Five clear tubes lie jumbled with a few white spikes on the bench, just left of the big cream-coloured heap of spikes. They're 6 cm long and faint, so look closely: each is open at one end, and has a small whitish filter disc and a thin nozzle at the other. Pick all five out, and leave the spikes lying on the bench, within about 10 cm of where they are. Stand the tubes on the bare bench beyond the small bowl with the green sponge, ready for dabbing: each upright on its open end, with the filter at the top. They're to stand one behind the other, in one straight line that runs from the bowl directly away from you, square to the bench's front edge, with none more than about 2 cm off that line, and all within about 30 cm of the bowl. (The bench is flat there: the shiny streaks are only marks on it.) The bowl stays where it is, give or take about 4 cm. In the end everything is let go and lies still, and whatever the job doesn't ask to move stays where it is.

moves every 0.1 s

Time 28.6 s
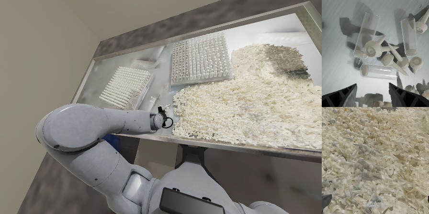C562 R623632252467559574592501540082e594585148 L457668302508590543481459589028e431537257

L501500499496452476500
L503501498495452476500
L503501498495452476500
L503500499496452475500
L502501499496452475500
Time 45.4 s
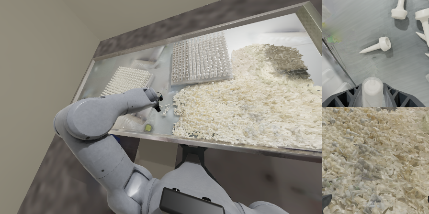C562 R623632252467559574592501540082e594585148 L435666320484596522548527417018e433541262

L485497496513493487490
L485498496513494486490
L484499495512494486490
L484499496511494486490
L485500497511494485490
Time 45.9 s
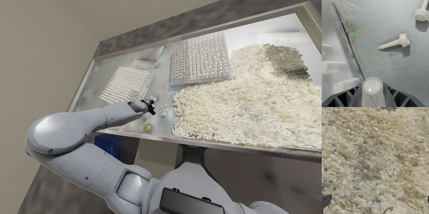C562 R623632252467559574592501540082e594585148 L428665319505590543563531429018e414540252

L484501497511494485490
L485502497510494485490
L486503498510495484490
L487504499510495484490
L486506499509495484490
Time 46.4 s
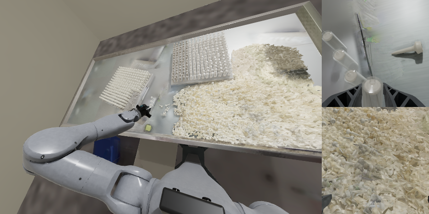C562 R623632252467559574592501540082e594585148 L422666319525575561576524440018e397548243

L489507501509496484490
L490508501509496484490
L494509501509496483490
L496510501508497482490
L497509500507498482490
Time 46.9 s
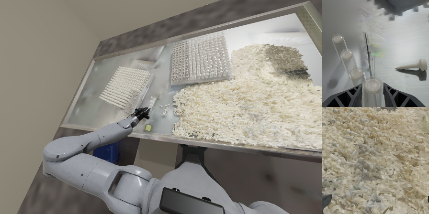C562 R623632252467559574592501540082e594585148 L420668320543553573584508446018e384564237

L497507501507498483490
L498507502504498490490
L497508501501499497490e493517491
L499505501
L499505501
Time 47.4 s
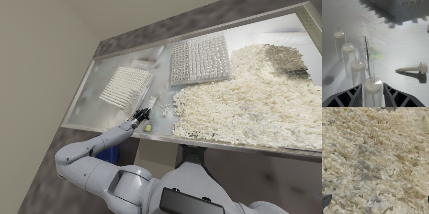C562 R623632252467559574592501540082e594585148 L420672320548544576585500447018e379576232

L500504501
L499505500
L499504501
L499502501
hold
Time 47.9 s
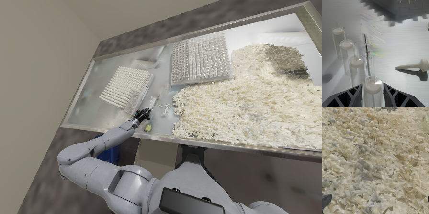C562 R623632252467559574592501540082e594585148 L420673320548544576585500447018e378578231

hold
hold
L499500500500499501517
L499500500500499501517
L501500499500500500512
hold
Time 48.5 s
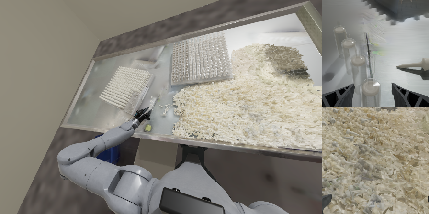C562 R623632252467559574592501540082e594585148 L419673320547544577585500448033e378577231

hold
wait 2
L498498497
L496496493
L492491487
L489487482
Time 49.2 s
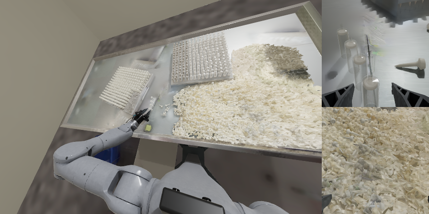C562 R623632252467559574592501540082e594585148 L417670316547543577585500448034e381571233

L497489487498502509500
L506492493497504516500
L513490495497506518500
L513491494496506518500
L515491495496507518500e522469506
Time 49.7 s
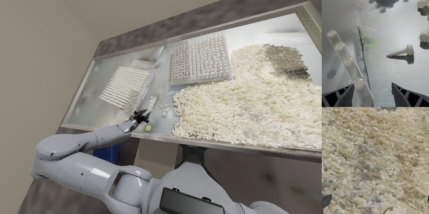C562 R623632252467559574592501540082e594585148 L420666312537560571578521441034e391554239

L516491496496507518500e522472505
L517490497496507517500
L518491496495508517500
L518493496495509516500
L518494496495509516500
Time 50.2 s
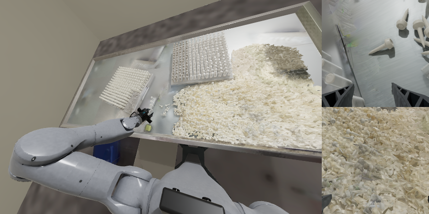C562 R623632252467559574592501540082e594585148 L428663310525576560560537429034e404541243

L517495496494509516500
L518496495494510516500
L518497496493510515500
L518499495492511515500
L517499497493511515500
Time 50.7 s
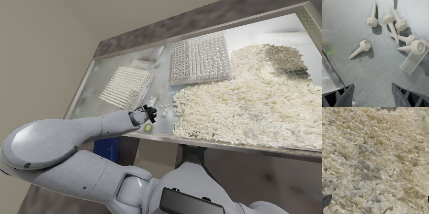C562 R623632252467559574592501540082e594585148 L436662307511588546535540415034e420533247

L517500497493511514500
L516501498492511513500
L514502498491511513500
L513504499491512513500
L513505499491512513500
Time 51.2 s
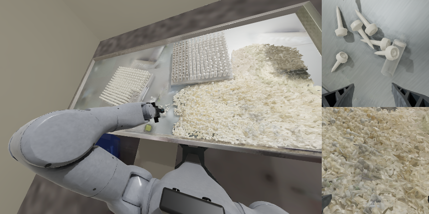C562 R623632252467559574592501540082e594585148 L443663305497595530508530405034e436531252

L508503500495507507500e514503507
L506504501495507506500e511505507
L505506498492508508500
L506504501494507507500
L504504501494506506500
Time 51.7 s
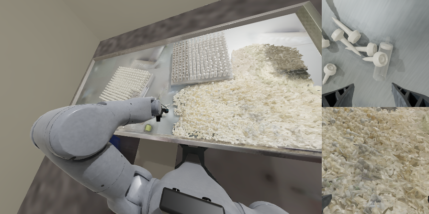C562 R623632252467559574592501540082e594585148 L446665304488597520492519402034e444533256

L502505500493507506500
L502505501494507507500
L502504501496505504500
L502504501494507505500
L501505500490509507500
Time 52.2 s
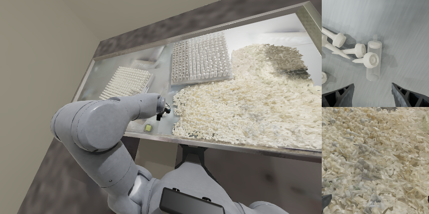C562 R623632252467559574592501540082e594585148 L446667303479597509479505402034e450536259

L502504501493507505500
L502502502498502502500
L501501501
hold
hold
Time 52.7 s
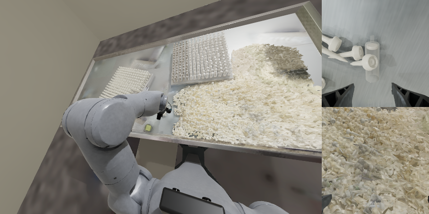C562 R623632252467559574592501540082e594585148 L446667304476597506475500403034e453539261

hold
L499508500
L497515501
L495521500
L493524501
L493522500
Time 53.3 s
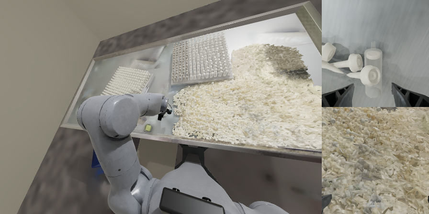C562 R623632252467559574592501540082e594585148 L445676305477597506475500403034e453544265

L494518500
L495512501
L496509500
L497506501
L497504501
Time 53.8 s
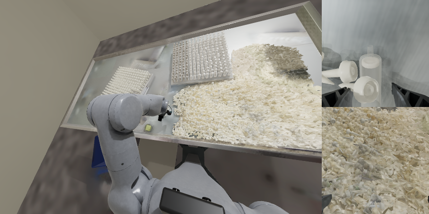C562 R623632252467559574592501540082e594585148 L444681305476597506475500403034e453548269

L498502501500500499475
L499501500500500499475
L499500500500500500487
L499500500500500500492
L499500500500500500492
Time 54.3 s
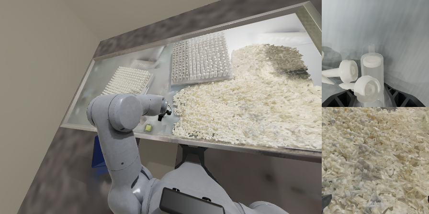C562 R623632252467559574592501540082e594585148 L443682305477597506475500403018e452548269

L499500500500500500492
L496500499
L492499498
L489499494
L490499493
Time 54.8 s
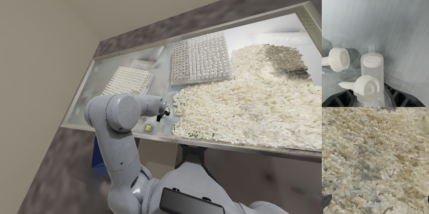C562 R623632252467559574592501540082e594585148 L440682303477597506475500403018e451547268

L492499494
L494499496
L495500496
L496500496
L496500496
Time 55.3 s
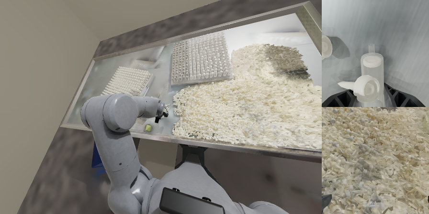C562 R623632252467559574592501540082e594585148 L437682301477597506475500403018e450547268

L496500496
L496500496
L496500497
L498500498
hold
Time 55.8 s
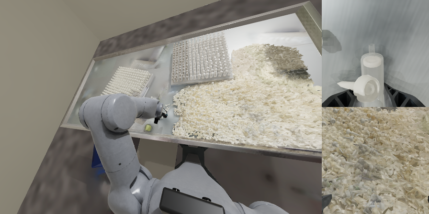C562 R623632252467559574592501540082e594585148 L436682300477597506475500403018e449546268

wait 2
L500496499
L500493499
L500490501
L500489501
L500488501
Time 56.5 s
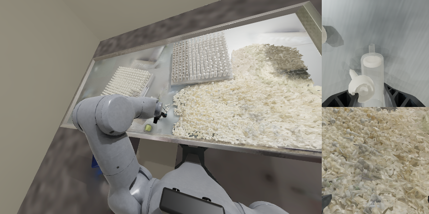C562 R623632252467559574592501540082e594585148 L436678300477597506475500403018e449543265

L500487500
L500487501
L500487501
L500492501
L500497501
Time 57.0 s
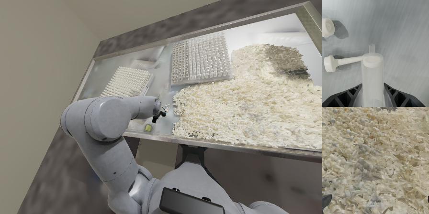C562 R623632252467559574592501540082e594585148 L436673300477597506475500403018e449540262

hold
hold
hold
L498506493
L496512486
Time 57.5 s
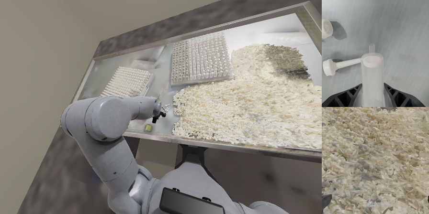C562 R623632252467559574592501540082e594585148 L436674299477597507475501403018e449540263

L496516485
L497517489
L498514494
L499511497
L500507499
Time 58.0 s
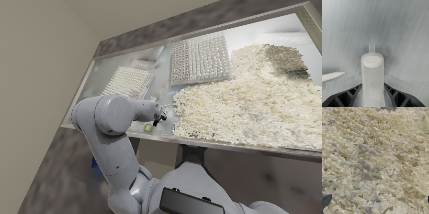C562 R623632252467559574592501540082e594585148 L434680295477597506474500403018e448544266

L500505500
L500503501500500500515
L500502501500500500515
L500501501500500500510
hold
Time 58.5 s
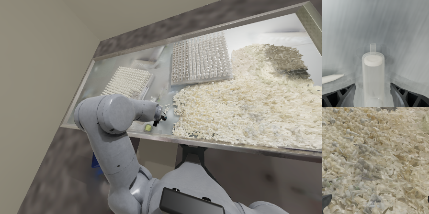C562 R623632252467559574592501540082e594585148 L434681295477597506474500403031e449545266

hold
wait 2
L506499499502500506500
L511498497504500512500
L517501494503501513500
L515503494502501513500
